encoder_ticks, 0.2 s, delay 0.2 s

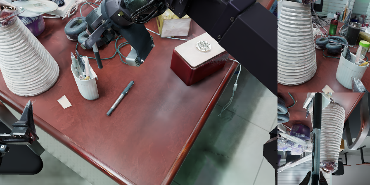R joints 44 118 131 -59 -12 166, 359 98 270, 33 64 -70, -89 45 0, 9. L joints -2 2 2 1 3 -5, 241 280 153, 100 -8 -3, -7 -99 11, 88. Camera -23 -6 597, 57 2 -82, 3 -100 0
2548,3392,3541,1380,1910,3942,9,2028,2075,2066,2057,2082,1989,88

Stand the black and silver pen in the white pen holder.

2565,3473,3607,1455,1912,3978,0,2028,2075,2066,2057,2082,1989,88
